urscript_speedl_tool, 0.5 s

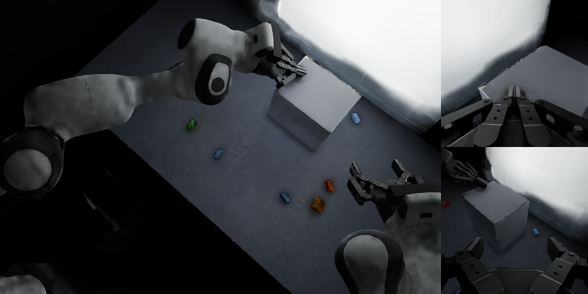R 340 750 202, -6 53 85, 100 0 7, 85. L 204 808 473, 85 53 4, 5 -1 -100, 1. Camera 998, 0 95 31, 100 0 0

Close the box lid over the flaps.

speedl(in_tool([-0.003, 0.001, -0.001, 0.00, -0.01, 0.00]), a=5) # right
rq_move(0) # right
speedl(in_tool([0.000, -0.001, -0.001, 0.00, 0.00, 0.00]), a=5) # left
rq_move(255) # left
